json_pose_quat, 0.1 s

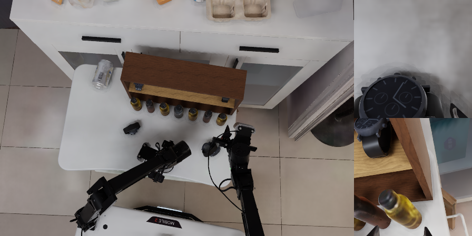R 437 -192 149, 82 15 -55, -1 -96 -29, 36. L 278 54 22, 4 17 -98, 97 -24 0, 87. Camera 171 -27 1394, 21 4 -98, 18 -98 0
{"right": {"position": [0.437, -0.192, 0.149], "rotation": [0.127, -0.876, 0.075, -0.459], "gripper": 0.036}, "left": {"position": [0.278, 0.054, 0.022], "rotation": [0.056, -0.783, -0.615, -0.068], "gripper": 0.087}}

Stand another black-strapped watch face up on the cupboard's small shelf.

{"right": {"gripper": 0.044}, "left": {"rotation": [0.059, -0.783, -0.615, -0.067], "gripper": 0.046}}
